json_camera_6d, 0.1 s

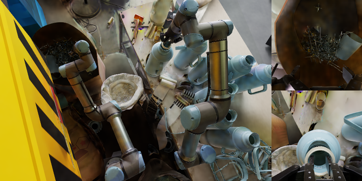R 197 -296 939, -10 18 98, 99 8 9, 27. L -466 -324 1172, -48 -19 86, -70 68 -24, 87. Camera 1782, 9 -25 -96
{"right": {"position": [0.197, -0.296, 0.939], "rotation": [0.064, -0.980, 0.189, 0.993, 0.082, 0.087], "gripper": 0.027}, "left": {"position": [-0.466, -0.324, 1.172], "rotation": [0.537, 0.711, 0.455, -0.695, 0.678, -0.239], "gripper": 0.087}}

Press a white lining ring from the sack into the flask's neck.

{"right": {"position": [0.196, -0.296, 0.940], "rotation": [0.062, -0.979, 0.195, 0.993, 0.080, 0.088], "gripper": 0.043}, "left": {"position": [-0.466, -0.324, 1.172], "rotation": [0.536, 0.711, 0.455, -0.695, 0.678, -0.240], "gripper": 0.087}}
